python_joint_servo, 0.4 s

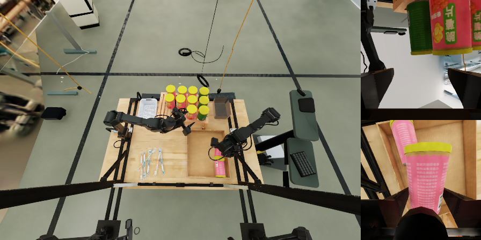R joints 32 67 53 -65 -2 -44, -118 -279 134, -12 16 -98, 25 96 13, 68. L joints -6 100 80 1 -37 -6, 46 -58 301, 51 -82 -26, 86 50 9, 79. Camera -287 -8 1014, 40 2 -91, 1 -100 -1
right.servo_j([0.552, 1.161, 0.930, -1.129, -0.030, -0.770])
right.gripper.move(0.068)
left.servo_j([-0.103, 1.740, 1.399, 0.014, -0.637, -0.099])
left.gripper.move(0.079)

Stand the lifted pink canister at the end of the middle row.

right.servo_j([0.589, 1.019, 0.843, -0.962, 0.011, -0.500])
right.gripper.move(0.057)
left.servo_j([-0.086, 1.697, 1.303, 0.195, -0.480, 0.121])
left.gripper.move(0.080)
